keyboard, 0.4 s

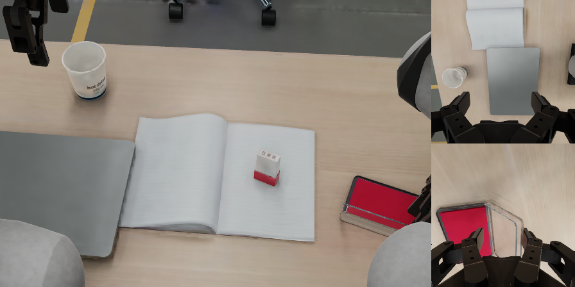R 283 824 468, -33 94 -11, -40 -25 -88, 53. L -203 573 590, 1 100 2, -13 2 -99, 85. Camera 892, 0 81 59, 100 0 0

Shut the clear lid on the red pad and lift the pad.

R> d1 r2 w3 x53
